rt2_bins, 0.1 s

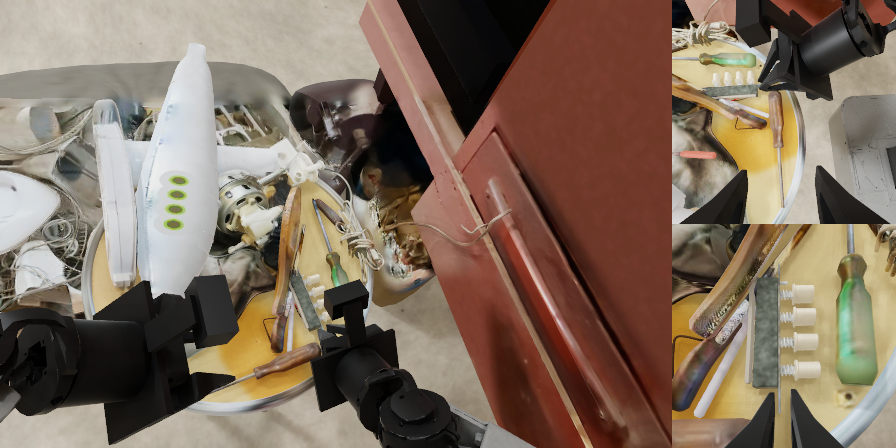R 420 -128 14, 71 1 -70, 2 -100 0, 10. L 401 17 156, -3 -71 -71, -100 5 0, 42. Camera 286 34 600, 41 -34 -85, -37 -91 19

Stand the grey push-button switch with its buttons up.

0 129 127 129 128 128 126 232 128 128 128 128 128 128 135
